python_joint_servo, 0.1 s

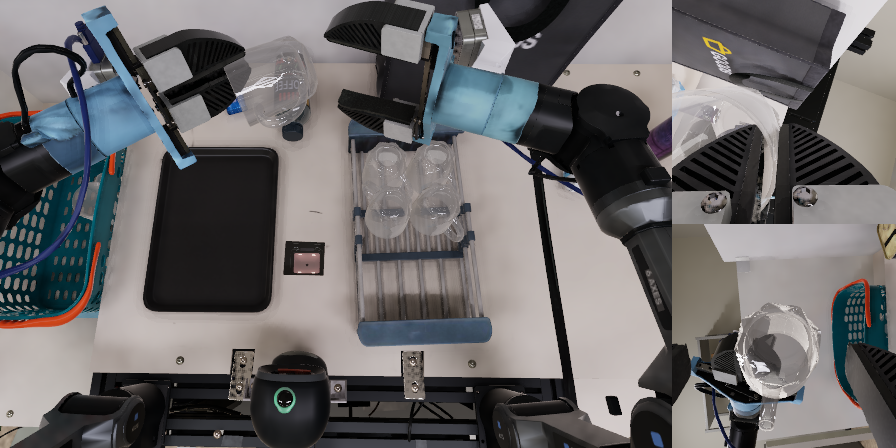R joints 5 90 -71 90 62 -11, 378 -31 477, 36 92 -12, -7 -10 -99, 92. L joints -2 79 -62 -93 53 -7, 377 82 494, 57 -81 -10, 32 12 94, 7. Camera 108 -28 832, 28 1 -96, 1 -100 -1
right.servo_j([0.080, 1.579, -1.248, 1.568, 1.088, -0.200])
right.gripper.move(0.092)
left.servo_j([-0.042, 1.382, -1.081, -1.630, 0.920, -0.125])
left.gripper.move(0.007)

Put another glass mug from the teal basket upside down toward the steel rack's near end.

right.servo_j([0.127, 1.642, -1.360, 1.484, 1.073, -0.026])
left.gripper.move(0.000)
